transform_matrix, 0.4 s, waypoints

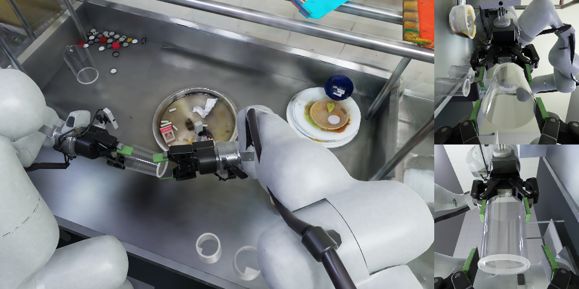R 333 282 228, -47 88 0, -1 -1 -100, 86. L 334 349 234, 0 -100 1, 1 1 100, 71. Camera 1 -10 974, 51 18 -84, 33 -94 0
right matrix: 0.884 -0.008 -0.467 0.333 0.467 -0.008 0.884 0.282 -0.011 -1.000 -0.003 0.228; gripper: 0.086
left matrix: 1.000 0.006 -0.002 0.334 -0.002 0.007 -1.000 0.349 -0.006 1.000 0.007 0.234; gripper: 0.071

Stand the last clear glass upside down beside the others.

right matrix: 0.882 -0.007 -0.471 0.332 0.471 -0.008 0.882 0.282 -0.010 -1.000 -0.004 0.235
left matrix: 1.000 0.007 -0.005 0.333 -0.005 0.006 -1.000 0.349 -0.007 1.000 0.006 0.233; gripper: 0.030
